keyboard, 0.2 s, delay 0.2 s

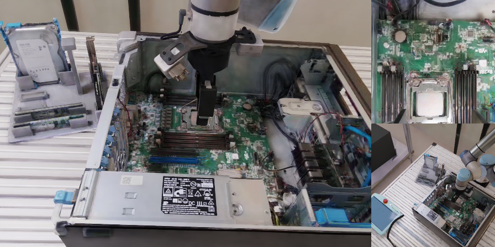R 58 405 432, -1 100 -4, -1 -4 -100, 88. Camera 472, 5 72 69, 100 -7 0

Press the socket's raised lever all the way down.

> d2 f7
